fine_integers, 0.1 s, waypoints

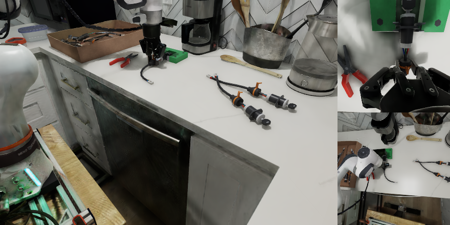R 592 127 19, 0 1 -100, 16 -99 -1, 32. Camera 37 -607 392, 54 61 -58, 75 -67 -2
59238,12712,1942,-31239,-2465,-50,3170

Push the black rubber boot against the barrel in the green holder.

62301,13343,785,-31150,-2510,85,30
